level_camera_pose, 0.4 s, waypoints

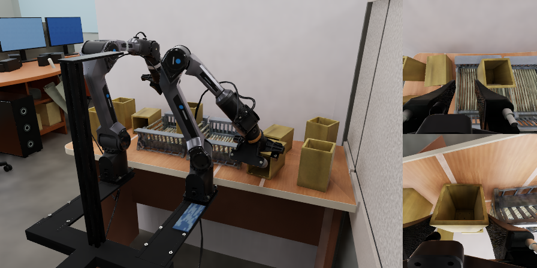R 207 438 943, 36 74 56, -84 0 55, 91. L -149 302 1267, 18 85 49, 93 1 -37, 39. Camera 515, 0 36 93, 100 0 0
R552609486536574556416500555091 L463575567518585549593501463039

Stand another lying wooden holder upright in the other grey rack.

R552609486536574556416500555049 L448574570518586548593501463038
